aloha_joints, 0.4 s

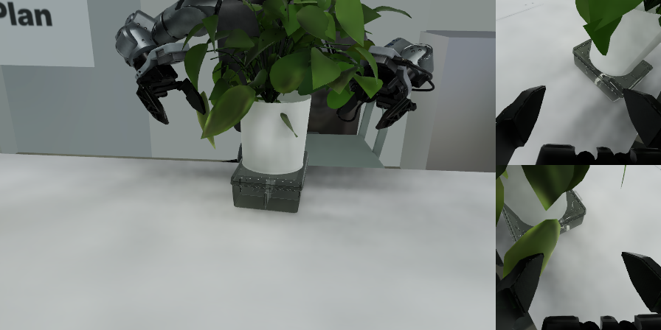R joints 15 -54 -34 -59 43 55 48, 173 -138 137, 42 63 -66, 83 -56 -1, 82. L joints 22 25 54 -57 -21 50 -80, 146 175 138, 57 -65 -50, -73 -68 5, 82. Camera 887 57 327, -93 -10 -36, -11 99 1
[0.380, 0.442, 0.939, -0.999, -0.369, 0.876, -1.399, 1.00, 0.261, -0.936, -0.588, -1.022, 0.748, 0.961, 0.837, 1.00]

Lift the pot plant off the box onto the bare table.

[0.449, 0.490, 0.757, -0.943, -0.396, 0.636, -1.363, 1.00, 0.126, -1.049, -0.336, -1.016, 0.726, 0.868, 0.816, 1.00]
